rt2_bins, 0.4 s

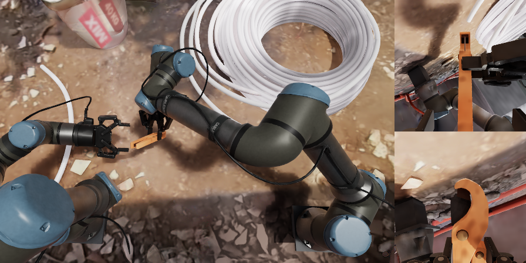R 315 175 264, -87 9 -49, -25 -93 27, 37. L 292 252 317, 5 -96 -27, 86 -10 49, 87. Camera 83 -1 1155, 27 2 -96, 3 -100 -1

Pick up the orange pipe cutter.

0 128 128 128 128 128 128 254 126 122 125 127 126 128 114
